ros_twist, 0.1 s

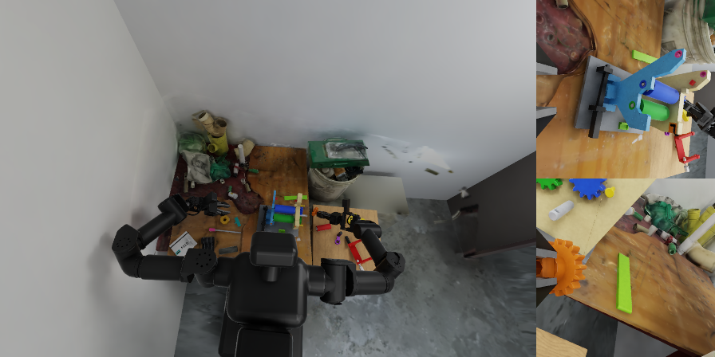R 413 -280 85, 35 82 -46, 51 -58 -64, 18. L 339 251 221, 15 -76 -63, -98 -20 0, 30. Camera -85 14 1424, 47 2 -88, 9 -100 2

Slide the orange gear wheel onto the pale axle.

right_twist: {linear: {x: -0.021, y: 0.016, z: 0.015}, angular: {x: 0.07, y: -0.47, z: 0.50}}
right_gripper: {position: 0.000}
left_twist: {linear: {x: 0.000, y: 0.000, z: 0.000}, angular: {x: 0.00, y: 0.00, z: 0.00}}
left_gripper: {position: 0.030}
